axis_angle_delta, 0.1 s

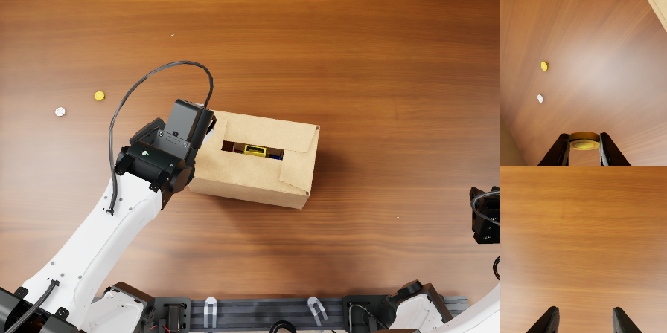R 199 -374 191, 77 2 -64, 2 -100 -1, 35. L 311 207 161, 53 34 -77, -58 -53 -63, 21. Camera 29 37 896, 30 -1 -95, -1 -100 0

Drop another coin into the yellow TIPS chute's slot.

right position: 0.0 0.0 0.0; rotation: 0.33 0.76 -0.55 0.1; gripper: 3.6
left position: -2.0 -5.1 3.1; rotation: -0.66 -0.69 0.30 23.8; gripper: 1.6
